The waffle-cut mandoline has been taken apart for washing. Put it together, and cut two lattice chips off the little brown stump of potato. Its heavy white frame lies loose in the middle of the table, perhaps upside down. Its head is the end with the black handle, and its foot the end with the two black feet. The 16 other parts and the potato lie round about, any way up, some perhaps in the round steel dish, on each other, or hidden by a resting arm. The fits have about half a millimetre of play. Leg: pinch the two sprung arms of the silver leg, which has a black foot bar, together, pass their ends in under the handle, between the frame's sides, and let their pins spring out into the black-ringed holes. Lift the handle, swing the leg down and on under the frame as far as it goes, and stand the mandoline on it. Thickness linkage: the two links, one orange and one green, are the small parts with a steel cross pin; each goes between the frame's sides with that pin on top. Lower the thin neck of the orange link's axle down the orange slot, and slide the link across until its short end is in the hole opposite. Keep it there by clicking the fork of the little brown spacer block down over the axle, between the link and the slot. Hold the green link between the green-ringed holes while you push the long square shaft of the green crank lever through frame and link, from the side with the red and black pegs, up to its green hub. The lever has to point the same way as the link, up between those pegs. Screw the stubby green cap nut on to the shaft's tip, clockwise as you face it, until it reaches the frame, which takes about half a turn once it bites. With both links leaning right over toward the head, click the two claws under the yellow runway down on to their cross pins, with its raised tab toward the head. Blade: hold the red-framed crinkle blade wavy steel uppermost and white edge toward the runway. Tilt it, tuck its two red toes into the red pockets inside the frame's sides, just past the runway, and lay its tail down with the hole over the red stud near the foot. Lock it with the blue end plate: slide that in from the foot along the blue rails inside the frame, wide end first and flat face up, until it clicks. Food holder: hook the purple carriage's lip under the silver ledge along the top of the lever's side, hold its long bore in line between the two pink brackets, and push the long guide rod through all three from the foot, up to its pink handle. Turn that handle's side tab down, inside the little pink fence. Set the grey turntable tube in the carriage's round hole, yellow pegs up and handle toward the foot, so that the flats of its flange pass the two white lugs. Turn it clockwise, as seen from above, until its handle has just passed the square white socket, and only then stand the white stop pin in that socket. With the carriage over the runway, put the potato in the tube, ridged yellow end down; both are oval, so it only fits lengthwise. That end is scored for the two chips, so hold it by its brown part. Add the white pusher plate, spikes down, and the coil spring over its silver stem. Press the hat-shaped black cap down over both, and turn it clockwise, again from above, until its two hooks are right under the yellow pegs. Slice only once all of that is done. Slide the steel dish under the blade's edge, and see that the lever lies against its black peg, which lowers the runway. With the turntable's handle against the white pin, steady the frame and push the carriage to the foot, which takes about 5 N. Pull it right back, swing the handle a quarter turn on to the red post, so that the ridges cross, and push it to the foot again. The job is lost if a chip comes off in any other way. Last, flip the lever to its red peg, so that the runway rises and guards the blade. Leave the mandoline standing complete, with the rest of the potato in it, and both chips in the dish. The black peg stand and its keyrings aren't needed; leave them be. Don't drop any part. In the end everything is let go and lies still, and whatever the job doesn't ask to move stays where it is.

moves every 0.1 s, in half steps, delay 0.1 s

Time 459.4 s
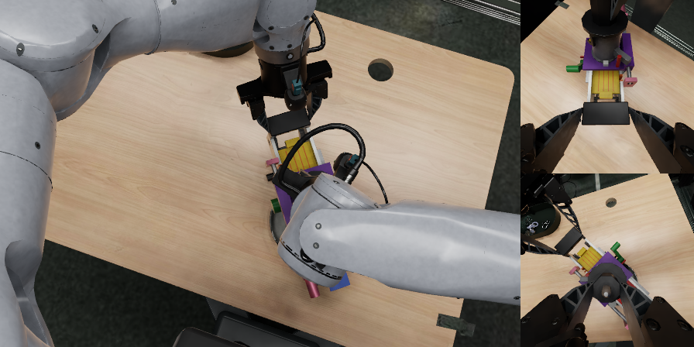C573 R523693300508592539585514450032e591614256 L512703332512594468405502469068e449606310

R514510460e511478502 L493504506
R514510462 L493504506
R514510460 L493504506
R514510462 L493504506
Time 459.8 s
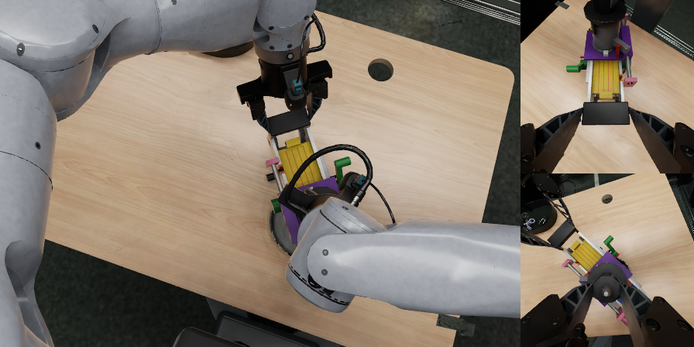C573 R525694295508592540585514450032e593612256 L512703332512594468405502469068e450606310

R514510462 L492504508
R511510469e505482505 L492504508
R510508471e502480510 L492504508
R509506477 L491504506
